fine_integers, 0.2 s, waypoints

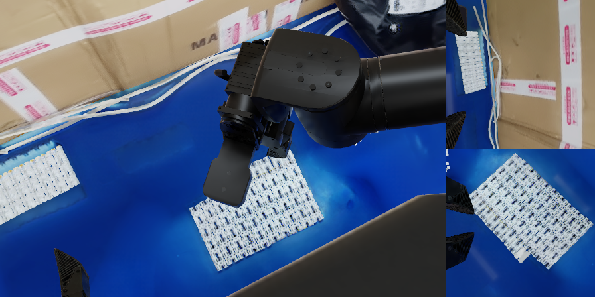R 288 -105 39, -11 -4 -99, 69 72 -10, 27. L 271 230 196, 81 -10 -57, -12 -99 0, 95. Camera 154 16 963, 16 -8 -98, -42 -91 0
28832,-10509,3864,-11424,-28261,1168,2687,27076,23040,19582,27305,-1694,14191,9460

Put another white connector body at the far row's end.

29909,-14408,3968,-7907,-29661,994,2699,27076,23040,19582,27305,-1694,14191,9460
